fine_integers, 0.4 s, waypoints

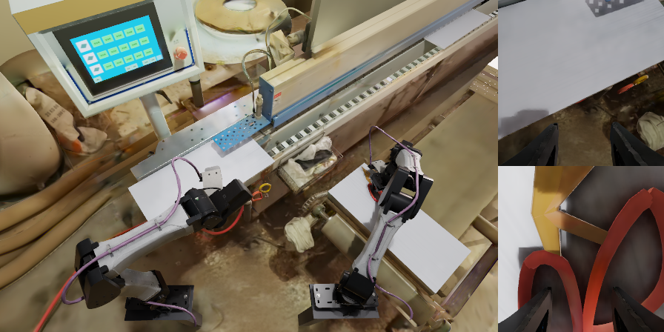R 414 -539 106, 0 0 -100, 26 -97 0, 41. L 253 106 372, 69 8 -72, 19 -98 7, 36. Camera -137 14 1123, 55 -1 -84, -1 -100 0
41372,-53859,10648,31139,4144,-63,4052,25305,10604,37229,-28905,-3247,-11771,3554

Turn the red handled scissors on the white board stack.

41186,-53859,10526,31194,3896,-178,0,25297,10597,37223,-28893,-3248,-11772,3556
